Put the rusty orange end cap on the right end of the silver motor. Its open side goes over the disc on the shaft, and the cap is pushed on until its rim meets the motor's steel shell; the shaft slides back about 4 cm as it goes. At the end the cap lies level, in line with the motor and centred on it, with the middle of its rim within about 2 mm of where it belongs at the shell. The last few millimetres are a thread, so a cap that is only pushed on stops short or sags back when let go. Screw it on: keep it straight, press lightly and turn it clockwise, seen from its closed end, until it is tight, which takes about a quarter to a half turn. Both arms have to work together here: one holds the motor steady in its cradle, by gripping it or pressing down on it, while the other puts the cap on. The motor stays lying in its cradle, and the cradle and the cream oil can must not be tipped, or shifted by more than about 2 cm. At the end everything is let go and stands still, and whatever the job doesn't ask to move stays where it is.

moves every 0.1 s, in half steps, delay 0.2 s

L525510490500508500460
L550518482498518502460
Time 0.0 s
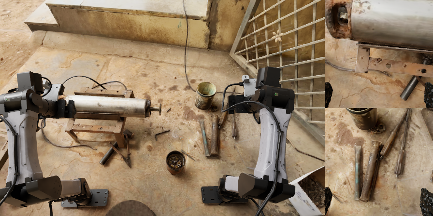C556 R574658359498587549600501502094 L397661354497589546600501504094

L573524472498526502466
L581518467502528502487
L579516465504526502493
L554510475506516503500
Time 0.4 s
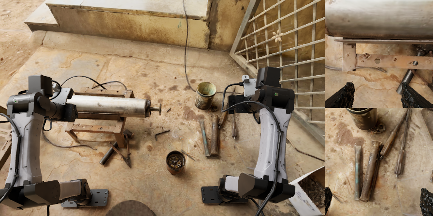C556 R574658359498587549600501502094 L405666352503591542600501493046

L552512476504514500500
L556516477504516500500
L573520472502522500500
L554512479504514500500
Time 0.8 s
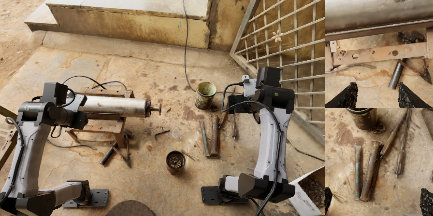C556 R574658359498587549600501502094 L416669347507591541598502479043

L550512480504512500500
L554514479504514500500
L571520470504520500500
L552512478504514500500
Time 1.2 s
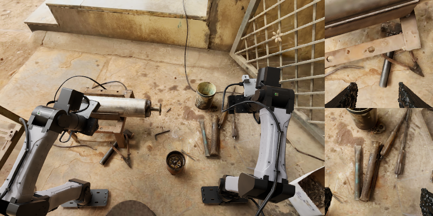C556 R574658359498587549600501502094 L427673343512591539594502465043

L550512480504512498500
L556514481504512498500
L570522474502520500500
L552516480502514498500
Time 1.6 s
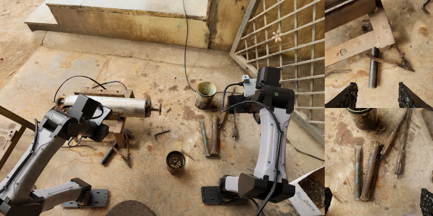C556 R574658359498587549600501502094 L437676339516592536588503453043

L552516484502512498500
L558522483502514500500
L576528476500520502500
L558522485500514500500
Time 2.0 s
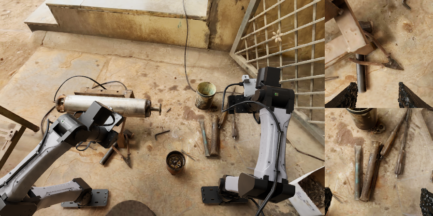C556 R574658359498587549600501502094 L447679335521592534582503442043

L555522487500512500500
L559522485502514500500
L576528474500522500500
L560524483500516500500
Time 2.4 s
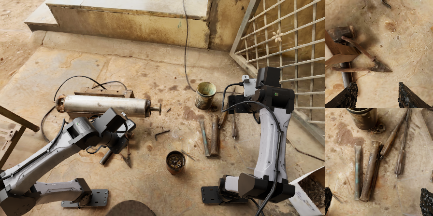C556 R574658359498587549600501502094 L456683331523592530575503434043

L558522485500514500500
L564522481500516498500
L578528475500522500500
L562520481500516498500
